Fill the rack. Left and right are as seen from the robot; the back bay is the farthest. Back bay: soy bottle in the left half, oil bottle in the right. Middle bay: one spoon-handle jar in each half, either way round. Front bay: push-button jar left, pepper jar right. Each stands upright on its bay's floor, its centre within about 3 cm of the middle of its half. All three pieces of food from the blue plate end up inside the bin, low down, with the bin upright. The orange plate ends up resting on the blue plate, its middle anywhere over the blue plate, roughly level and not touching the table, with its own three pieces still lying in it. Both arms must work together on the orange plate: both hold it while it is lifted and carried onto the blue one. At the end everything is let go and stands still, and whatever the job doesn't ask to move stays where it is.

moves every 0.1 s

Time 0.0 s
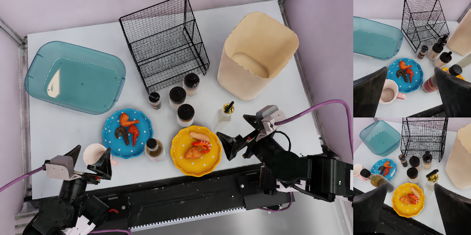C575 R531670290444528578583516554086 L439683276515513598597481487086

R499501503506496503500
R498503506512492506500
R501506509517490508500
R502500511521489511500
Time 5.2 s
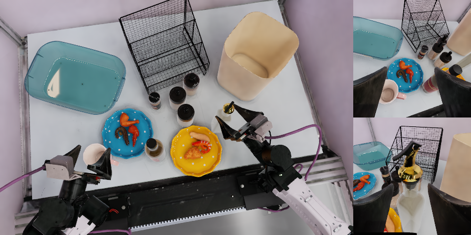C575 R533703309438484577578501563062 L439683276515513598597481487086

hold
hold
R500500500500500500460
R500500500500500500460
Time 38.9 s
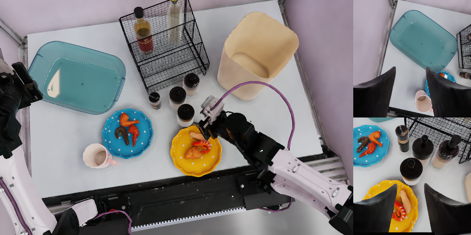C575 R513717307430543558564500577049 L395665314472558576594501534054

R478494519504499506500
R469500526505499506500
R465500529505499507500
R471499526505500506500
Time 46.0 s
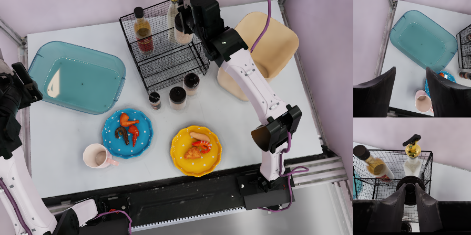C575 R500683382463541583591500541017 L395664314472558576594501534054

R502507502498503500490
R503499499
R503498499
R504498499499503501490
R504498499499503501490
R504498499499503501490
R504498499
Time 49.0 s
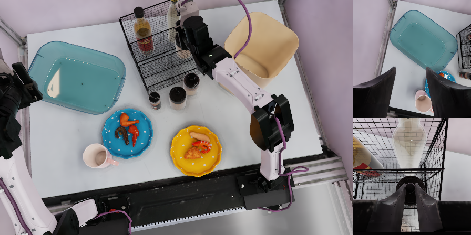C575 R500713384468546583593498537017 L395664314472558576594501534054

R497521499504498501490
R497512499503498501490
R497508498
R498506497
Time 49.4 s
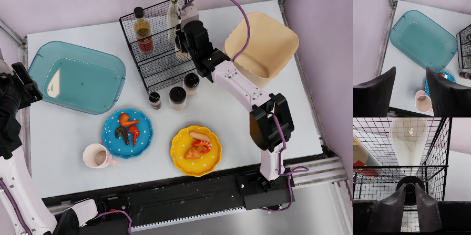C575 R500716384467544584593498537017 L395664314472558576594501534054

R498506497
R498507496
R499507496
R499507496
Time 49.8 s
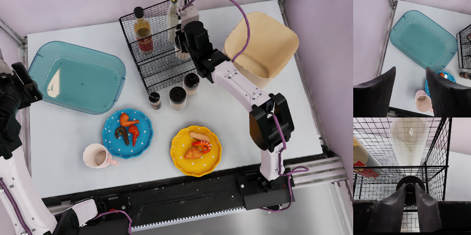C575 R500716385467543584593499537017 L395664314472558576594501534054

R499506496
R499505496
R498505497499498498490
R498505497498498498490
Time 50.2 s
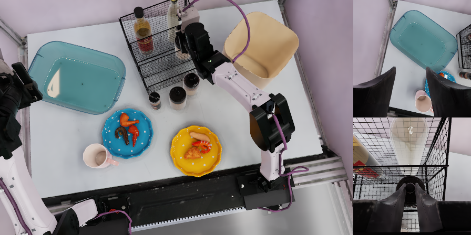C575 R500716384467542585593498537017 L395664314472558576594501534054

R498505497498498498490
R499505497498499498490
R500505497
R500505498
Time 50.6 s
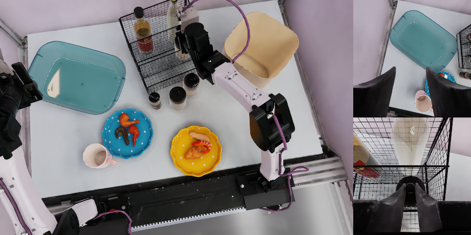C575 R500716384466541585592498538017 L395664314472558576594501534054

R500505498
R500505498
R501505498
R501504498
R500505498
R500504498
R500504498
R500504498
R500504499
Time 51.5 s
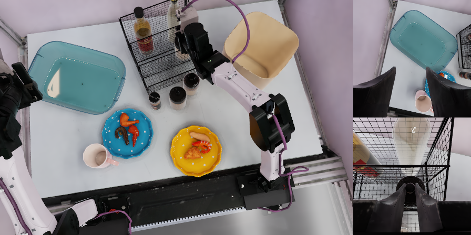C575 R500716384466542584592497538017 L395664314472558576594501534054

R501504499
R501504499
R501504500
R501504500
R501504500499500500526
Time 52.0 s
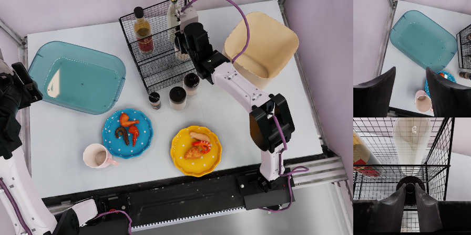C575 R500716384466542584592497538017 L395664314472558576594501534054

R501504500499500500526
R501503500499500500524
R500499502
R499496504503500502500
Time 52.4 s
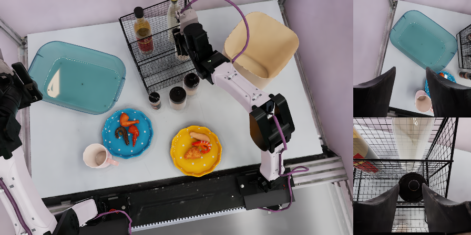C575 R500718383466546582592497539041 L395664314472558576594501534054

R499495504503500502500
R499496504503501502500
R502493493501499501500
R506491481498497499500
R509485469499494499500
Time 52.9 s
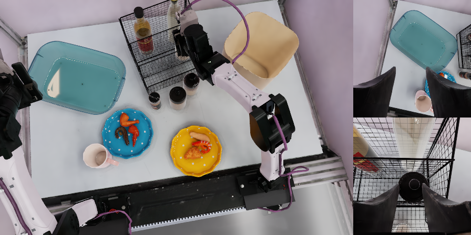C575 R500719382466545582592497539041 L395664314472558576594501534054

R511471461501491501500
R514473449502490502505
R514480443503489502505
R516494437501488501513
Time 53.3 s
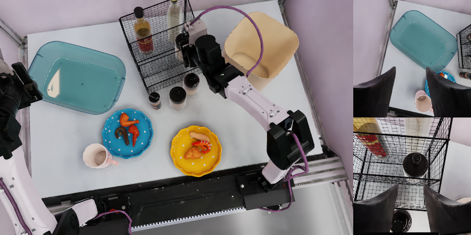C575 R506713366459545579588499547047 L395664314472558576594501534054

R516503436500488500510
R518509436498489500507
R521512435497489499500
R519510444497491500500
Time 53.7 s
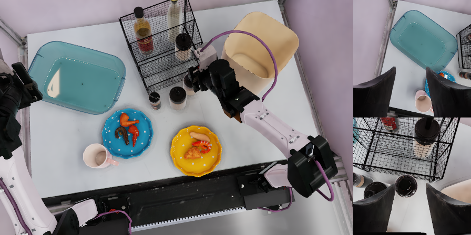C575 R513717346452548573583500555055 L395664314472558576594501534054

R517509452498492500500
R511504471499496500500
R508502484500498499500
R503501494
